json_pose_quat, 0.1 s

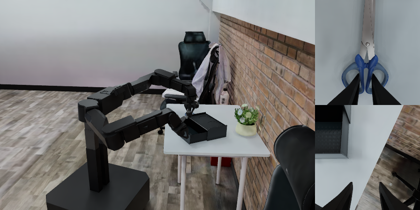R 690 -118 103, 40 41 -82, 72 -69 1, 42. L 558 426 13, 1 -1 -100, -68 -74 0, 19. Base. Camera 1093 -1460 790, -37 87 -34, 92 39 0
{"right": {"position": [0.690, -0.118, 0.103], "rotation": [0.116, -0.877, -0.374, -0.279], "gripper": 0.042}, "left": {"position": [0.558, 0.426, 0.013], "rotation": [0.003, 0.932, -0.364, 0.007], "gripper": 0.019}, "base": [0.000, 0.000, 0.000]}

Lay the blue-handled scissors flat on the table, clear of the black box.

{"right": {"position": [0.690, -0.119, 0.103]}, "left": {"gripper": 0.008}}
